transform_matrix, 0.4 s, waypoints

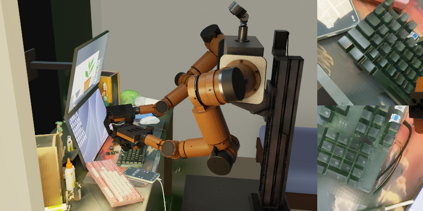R 579 -7 27, 3 13 -99, -97 25 0, 32, tips -97 -78 145, -92 -109 149, -67 -125 145, -37 -90 42, -19 -109 34. L 461 147 33, 11 -17 -98, 99 5 10, 16, tips -97 83 139, -83 95 136, -59 110 131, -37 91 43, -18 109 35. Camera 83 1768 873, 13 -93 -34, -99 -14 0
right matrix: -0.252 -0.967 0.034 0.579 -0.958 0.254 0.131 -0.007 -0.136 0.000 -0.991 0.027; gripper: 0.032; thumb: -0.097 -0.078 0.145; index: -0.092 -0.109 0.149; middle: -0.067 -0.125 0.145; ring: -0.037 -0.090 0.042; little: -0.019 -0.109 0.034
left matrix: -0.028 0.994 0.109 0.461 0.985 0.046 -0.166 0.147 -0.170 0.103 -0.980 0.033; gripper: 0.016; thumb: -0.097 0.083 0.139; index: -0.083 0.095 0.136; middle: -0.059 0.110 0.131; ring: -0.037 0.091 0.043; little: -0.018 0.109 0.035

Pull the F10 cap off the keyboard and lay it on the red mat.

right matrix: -0.130 -0.976 -0.175 0.541 -0.984 0.104 0.147 0.034 -0.125 0.191 -0.974 0.048; gripper: 0.031; middle: -0.068 -0.126 0.145
left gripper: 0.015; thumb: -0.096 0.083 0.140; middle: -0.059 0.109 0.132; ring: -0.037 0.091 0.042; little: -0.019 0.109 0.034
